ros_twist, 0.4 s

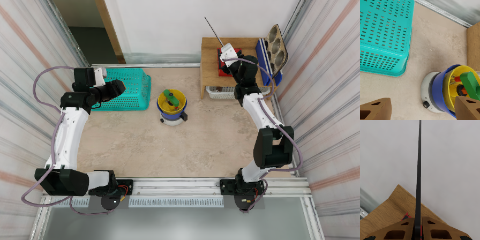R 512 -225 345, 96 28 -2, 24 -79 57, 2. L 353 249 288, 69 -29 -66, 10 -87 49, 49. Camera -168 -28 960, 48 1 -88, 0 -100 -1

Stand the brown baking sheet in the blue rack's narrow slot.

right_twist: {linear: {x: 0.009, y: -0.118, z: 0.012}, angular: {x: 0.39, y: 0.27, z: -0.28}}
right_gripper: {position: 0.000}
left_twist: {linear: {x: -0.086, y: 0.095, z: -0.038}, angular: {x: 0.55, y: 0.10, z: -0.18}}
left_gripper: {position: 0.050}
